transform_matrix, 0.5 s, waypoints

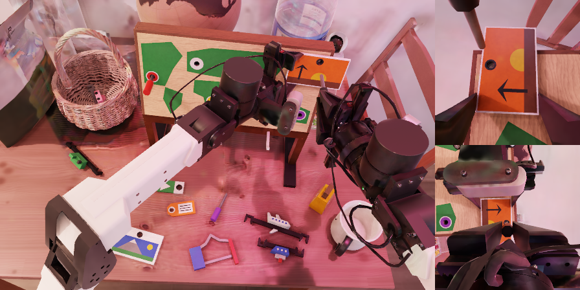R 384 -190 371, 95 24 -19, 22 -8 97, 13. L 487 -162 324, 68 -71 -19, -24 2 -97, 67. Camera 0 4 849, 52 -3 -85, -1 -100 3
right matrix: -0.217 0.216 0.952 0.384 0.968 -0.081 0.239 -0.190 0.129 0.973 -0.191 0.371; gripper: 0.013
left matrix: -0.695 -0.243 0.676 0.487 -0.701 0.022 -0.713 -0.162 0.158 -0.970 -0.186 0.324; gripper: 0.067

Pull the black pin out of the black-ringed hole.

right matrix: -0.276 0.247 0.929 0.338 0.948 -0.088 0.305 -0.203 0.157 0.965 -0.210 0.356; gripper: 0.000
left matrix: -0.693 -0.247 0.678 0.471 -0.704 0.026 -0.710 -0.160 0.158 -0.969 -0.192 0.326; gripper: 0.027
